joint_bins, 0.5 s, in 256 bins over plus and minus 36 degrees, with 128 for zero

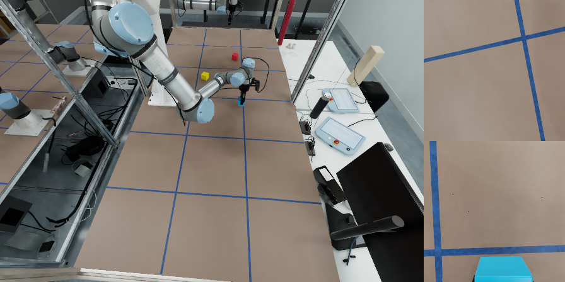R joints 41 -39 70 -84 117 61, 579 -97 63, -1 0 -100, -4 -100 0, 50. L joints -88 -90 -95 -84 -126 10, 474 851 213, -7 17 -98, -20 -97 -15, 88. Camera 423 -1130 1006, -4 57 -82, 100 7 0

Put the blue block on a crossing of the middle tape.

126 147 104 133 127 128 31 128 128 128 128 128 128 255
